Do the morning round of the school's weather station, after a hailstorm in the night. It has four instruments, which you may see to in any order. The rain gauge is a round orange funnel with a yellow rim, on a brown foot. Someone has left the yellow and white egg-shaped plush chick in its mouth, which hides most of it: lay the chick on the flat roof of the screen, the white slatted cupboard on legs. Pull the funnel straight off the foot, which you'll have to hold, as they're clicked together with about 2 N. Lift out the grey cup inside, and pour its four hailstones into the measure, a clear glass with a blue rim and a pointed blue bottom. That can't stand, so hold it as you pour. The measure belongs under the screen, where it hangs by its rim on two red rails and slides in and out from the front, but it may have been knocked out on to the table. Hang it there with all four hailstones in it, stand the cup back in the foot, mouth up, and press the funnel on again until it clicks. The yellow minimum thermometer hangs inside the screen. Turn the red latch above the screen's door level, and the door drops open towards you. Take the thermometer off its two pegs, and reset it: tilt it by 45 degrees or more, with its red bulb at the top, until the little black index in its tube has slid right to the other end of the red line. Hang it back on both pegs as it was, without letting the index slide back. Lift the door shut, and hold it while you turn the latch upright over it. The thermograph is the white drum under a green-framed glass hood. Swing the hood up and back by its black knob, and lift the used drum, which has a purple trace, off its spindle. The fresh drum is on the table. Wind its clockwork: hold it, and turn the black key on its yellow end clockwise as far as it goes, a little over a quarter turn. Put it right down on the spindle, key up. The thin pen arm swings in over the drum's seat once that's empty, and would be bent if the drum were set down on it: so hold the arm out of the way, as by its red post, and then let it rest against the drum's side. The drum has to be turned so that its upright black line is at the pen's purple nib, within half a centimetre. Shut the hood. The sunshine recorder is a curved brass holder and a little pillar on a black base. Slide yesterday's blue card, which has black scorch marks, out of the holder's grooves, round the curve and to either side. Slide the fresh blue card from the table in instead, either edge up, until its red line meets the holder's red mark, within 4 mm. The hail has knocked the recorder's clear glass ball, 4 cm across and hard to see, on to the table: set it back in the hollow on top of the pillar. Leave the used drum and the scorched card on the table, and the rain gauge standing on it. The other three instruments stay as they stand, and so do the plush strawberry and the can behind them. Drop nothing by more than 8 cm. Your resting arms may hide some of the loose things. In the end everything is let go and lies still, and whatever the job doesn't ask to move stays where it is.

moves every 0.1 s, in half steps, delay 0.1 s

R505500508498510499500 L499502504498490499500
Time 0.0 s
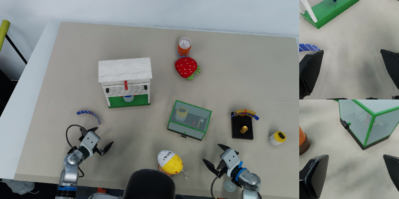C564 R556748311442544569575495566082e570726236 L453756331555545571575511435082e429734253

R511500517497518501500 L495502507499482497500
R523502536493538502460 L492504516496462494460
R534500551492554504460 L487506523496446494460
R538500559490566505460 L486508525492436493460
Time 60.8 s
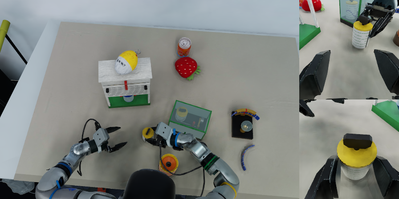C564 R496756332416545531534500594046e562727282 L472749329587524543544499410063e420714273

R500500500500500500490
hold
R502502501500500500504
R501506503
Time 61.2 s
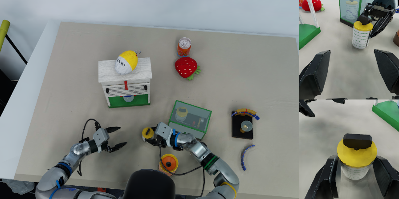C564 R496756332416545531534500594046e562728282 L472749329587524543544499410063e420714273

R500510500499502502490
R500514500
R501516498497502501504
R501512498498502499519
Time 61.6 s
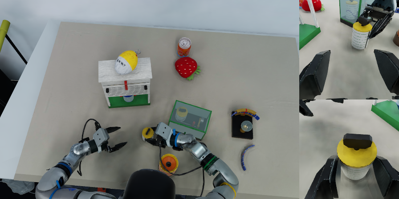C564 R496757332416544532535500594046e562728282 L472749329587524543544499410063e420714273

R501510496498500499518
R501508496498500499513
R502510494
R502510494
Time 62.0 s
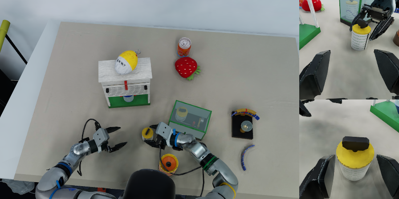C564 R496757332416543532536500593063e562728282 L472749329587524543544499410063e420714273

R502510494
R501508496
R501506496
R501504498
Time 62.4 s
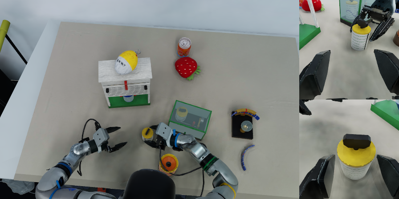C564 R496758332416543532536501593063e562729281 L472749329587524543544499410063e420714273

hold
hold
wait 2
R510496495
R520490493
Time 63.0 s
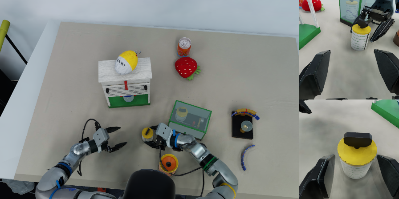C564 R496758332416544532536501593063e562728281 L472749329587524543544499410062e420714273

R542476484
R555460480
R562426478511500498500
R555398478522500493500
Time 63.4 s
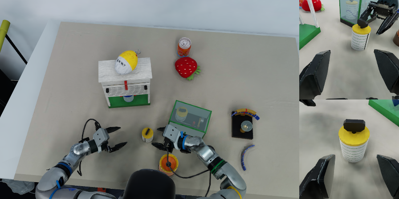C564 R505756329418546533536499593063e568725277 L472749329587524543544499410062e420714273

R557374479537500486460
R557364479548500482460
R561382485560502478471
R559402490566502473490
